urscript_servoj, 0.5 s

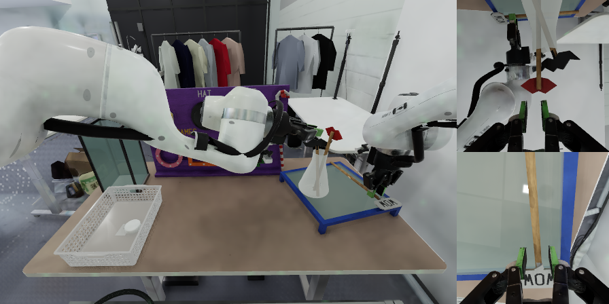R joints 2 -1 -13 -133 -1 132 -23, 489 -517 65, -1 0 -100, 24 -97 0, 32. L joints -23 24 -37 -92 -91 167 -66, 491 -265 311, 23 -93 -29, 97 23 3, 19. Camera -74 -17 558, 88 2 -48, 1 -100 -4
servoj([0.0289, -0.0177, -0.2266, -2.3290, -0.0150, 2.3017, -0.4094]) # right
rq_move(155) # right
servoj([-0.3995, 0.4126, -0.6482, -1.6028, -1.5900, 2.9133, -1.1558]) # left
rq_move(194) # left

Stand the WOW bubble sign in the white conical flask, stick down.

servoj([0.0289, -0.0177, -0.2266, -2.3290, -0.0140, 2.3017, -0.4109]) # right
rq_move(255) # right
rq_move(191) # left
